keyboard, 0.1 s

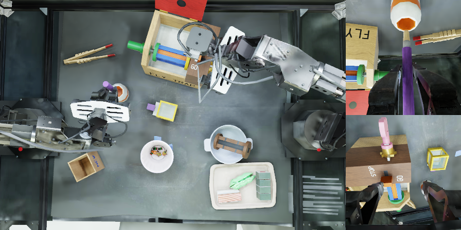R 91 684 168, -37 93 9, -34 -4 -94, 64. L -179 756 121, 8 77 63, -100 5 7, 14. Camera 910, 0 100 6, 100 0 0

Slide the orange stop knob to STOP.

R> a5 f2 w1 l1 L> x14
